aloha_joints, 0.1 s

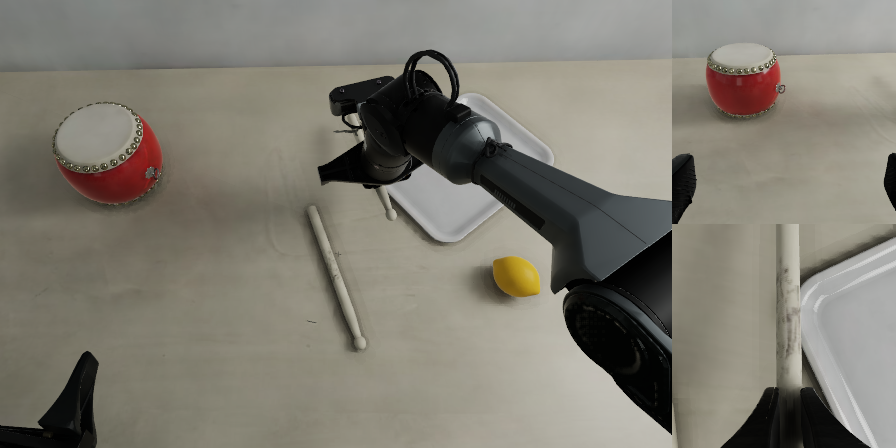R joints 25 130 -105 -10 54 23, 451 -51 76, 31 3 -95, 24 -97 5, 13. L joints -5 1 1 1 20 -3, 174 287 177, 96 -8 -28, -7 -100 3, 100. Camera 81 7 620, 47 0 -88, 0 -100 0
[-0.096, 0.013, 0.017, 0.022, 0.357, -0.051, 1.00, 0.437, 2.269, -1.824, -0.168, 0.938, 0.402, 0.13]

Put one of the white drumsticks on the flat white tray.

[-0.096, 0.013, 0.017, 0.022, 0.357, -0.051, 1.00, 0.395, 2.238, -1.762, -0.275, 0.893, 0.714, 0.00]
